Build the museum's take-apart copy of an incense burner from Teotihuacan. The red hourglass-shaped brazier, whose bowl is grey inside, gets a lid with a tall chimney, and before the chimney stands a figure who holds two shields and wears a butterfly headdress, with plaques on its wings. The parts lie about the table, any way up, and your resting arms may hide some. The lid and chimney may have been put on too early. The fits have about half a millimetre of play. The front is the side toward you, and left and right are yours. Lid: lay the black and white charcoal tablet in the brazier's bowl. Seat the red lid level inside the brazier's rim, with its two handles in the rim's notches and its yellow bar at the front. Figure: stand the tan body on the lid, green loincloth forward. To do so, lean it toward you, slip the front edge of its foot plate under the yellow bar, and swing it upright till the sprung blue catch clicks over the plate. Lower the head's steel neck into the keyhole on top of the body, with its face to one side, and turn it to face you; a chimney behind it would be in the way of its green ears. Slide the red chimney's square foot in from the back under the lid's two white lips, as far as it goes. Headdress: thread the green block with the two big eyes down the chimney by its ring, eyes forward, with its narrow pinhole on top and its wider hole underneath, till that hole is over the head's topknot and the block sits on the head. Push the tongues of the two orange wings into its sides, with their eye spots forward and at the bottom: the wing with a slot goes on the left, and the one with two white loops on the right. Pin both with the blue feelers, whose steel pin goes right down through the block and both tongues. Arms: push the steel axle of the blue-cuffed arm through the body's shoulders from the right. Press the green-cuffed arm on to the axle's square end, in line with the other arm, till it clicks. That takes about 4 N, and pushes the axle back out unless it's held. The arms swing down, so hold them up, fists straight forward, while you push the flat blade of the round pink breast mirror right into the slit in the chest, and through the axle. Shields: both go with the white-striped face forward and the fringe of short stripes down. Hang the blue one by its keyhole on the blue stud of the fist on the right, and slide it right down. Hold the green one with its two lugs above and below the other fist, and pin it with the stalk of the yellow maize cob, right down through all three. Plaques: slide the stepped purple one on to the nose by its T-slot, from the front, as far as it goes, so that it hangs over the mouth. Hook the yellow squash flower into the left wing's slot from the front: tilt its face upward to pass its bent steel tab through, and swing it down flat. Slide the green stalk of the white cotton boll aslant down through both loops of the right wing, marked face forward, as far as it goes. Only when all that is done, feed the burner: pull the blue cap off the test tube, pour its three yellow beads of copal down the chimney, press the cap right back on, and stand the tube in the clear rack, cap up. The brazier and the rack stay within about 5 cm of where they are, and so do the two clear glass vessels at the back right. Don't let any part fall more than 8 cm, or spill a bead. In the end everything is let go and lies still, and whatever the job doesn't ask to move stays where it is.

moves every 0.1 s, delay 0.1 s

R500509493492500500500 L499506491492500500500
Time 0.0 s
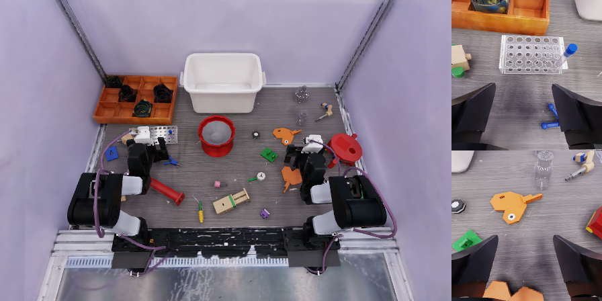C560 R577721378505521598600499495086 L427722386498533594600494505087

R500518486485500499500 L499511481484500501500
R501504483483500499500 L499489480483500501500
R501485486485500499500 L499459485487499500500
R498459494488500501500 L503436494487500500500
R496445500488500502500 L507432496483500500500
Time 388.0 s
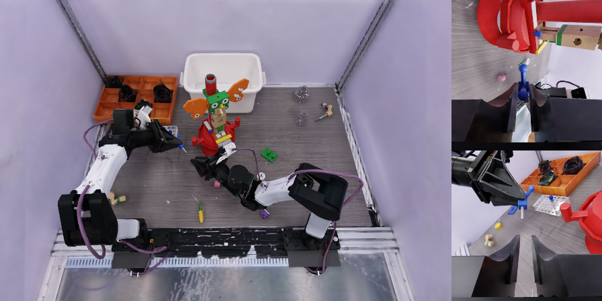C560 R473694355430490571561544566018 L459690369572551547553416511016

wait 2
R500502501
R500502501
R500502501
R500502501
R500502501
R500502501
R500502501
R500502501
R500502501 L502495497502503503490
L504490493503506506490
L508470489510510509490
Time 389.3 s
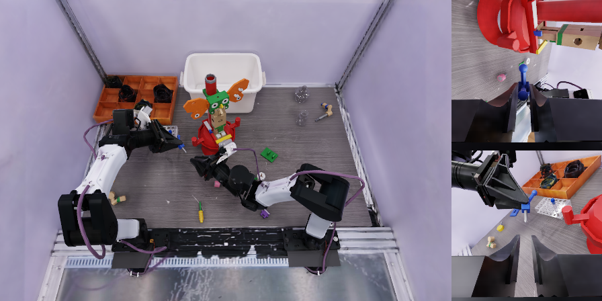C560 R473693354430489571561544566018 L460691368572552545553416512016

L513450489517514512490
L516432486526516514490
L516426484531518515490
L519425486538520515490
L520424492543521516490
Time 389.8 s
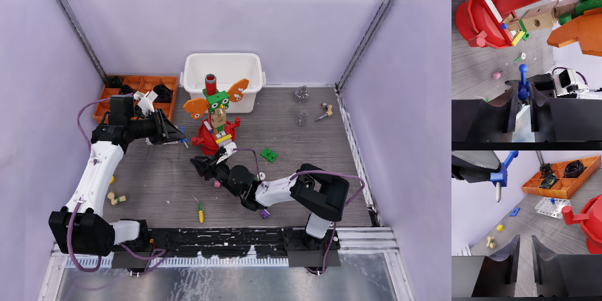C560 R473693354430490571561544566018 L466666363575547546562425476016

R502506502496499496540 L526430503547522516490
R505511504492498492540 L530435512549523515490
R515500508488497491540 L534443521549522514490
R523482511485497494531 L537449528549520514490
R531457516486498499526 L541451532547518512490
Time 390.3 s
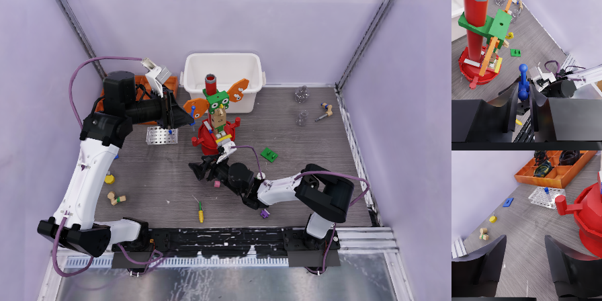C560 R478696356430503571566542563073 L479640362584532544554462425016

R533443517486498503514 L544447533547516510490
R536442517487498504500 L540461547535509507490
R539447516486498503500 L536478560523503506490
R539451515489499504500 L524495569514497504490
R538450514491500505500 L516505571509494502490
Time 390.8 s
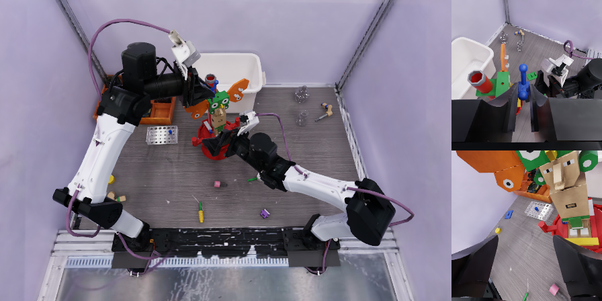C560 R494671367433505574565551556086 L494627377588523541543496410016

R530456510495501506500 L507515548506495501490
R523460507498501506500 L502515528506496501490
R510474501499499505500 L498511514506497500490
R503484498498498504500 L497512508504497501490
R499488498499498504500 L496500506506498500490
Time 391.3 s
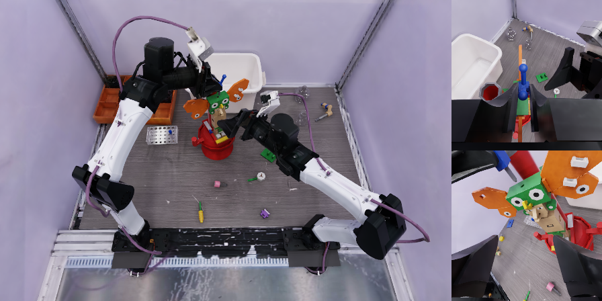C560 R504660370436505576565555552086 L497639386586528542545494411016

R499488498499498504500 L496490505508498499490
R499485499500499504500 L497487505508498499490
R499485499501499504500 L497488505508498499490
R500486500501499504500 L497490506507498499490
R500490500501500503500 L497491506506498499490
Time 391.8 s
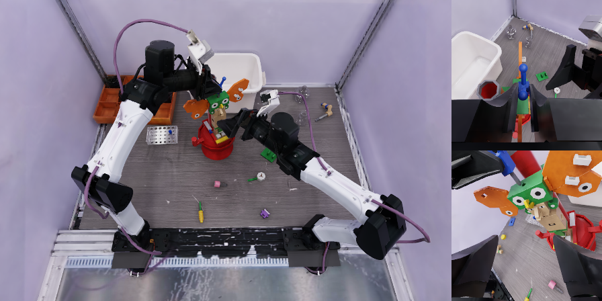C560 R503659370434505575564557552086 L497639386586527543546495411016

R500494500 L497492505505498499490
R500495499 L498495504504498500490
R500495500 L499498502
R500496500
R500497500
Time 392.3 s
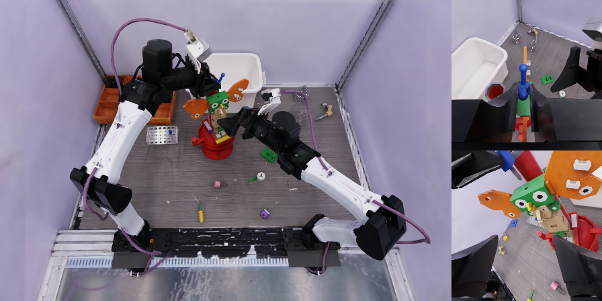C560 R503658370434504575563558552086 L496636388585524546547500412016

hold
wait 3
L502503498
L503504497499501500490
L502505498
L501503498
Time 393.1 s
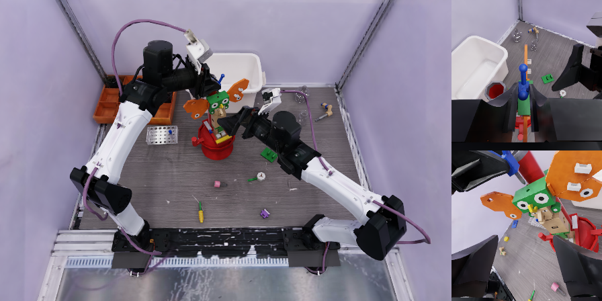C560 R503657370434503575563558552086 L496638388585526546548499412016

L501501498
L501499497
L501498498
L502499498
L502500498
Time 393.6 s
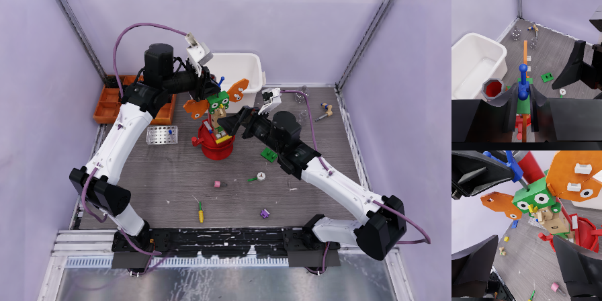C560 R503657370434503575563558552086 L496640387585526546548499412016

L502501498502500499490
L502499498
L502497498
L502495499
L502496499
